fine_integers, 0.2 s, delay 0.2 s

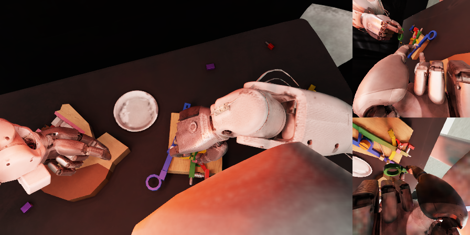R 315 -31 165, -8 -2 -100, -68 -73 7, 11, tips -47 -83 193, -46 -102 194, -28 -77 96, -8 -81 89, 9 -88 81. L 386 154 169, -60 -70 -38, 40 15 -90, 22, tips -52 77 194, -50 109 194, -29 79 95, -10 81 92, 9 87 82. Camera 186 62 801, 34 -14 -93, -37 -93 0
31467,-3122,16520,28750,-11361,-1091,1074,-4747,-8334,19277,-4580,-10199,19389,-2813,-7676,9620,-800,-8123,8944,946,-8847,8069,38648,15417,16898,-10656,-21595,15567,2221,-5195,7710,19369,-5013,10875,19406,-2872,7871,9535,-970,8081,9161,876,8747,8155

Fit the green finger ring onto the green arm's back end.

32907,413,18529,29360,-8556,-796,0,-4750,-8324,19281,-4578,-10198,19389,-2805,-7664,9631,-798,-8120,8946,946,-8848,8069,39449,7611,18020,-6319,-19206,18726,2376,-5171,7755,19351,-5012,10874,19406,-2875,7875,9530,-970,8081,9161,876,8748,8155
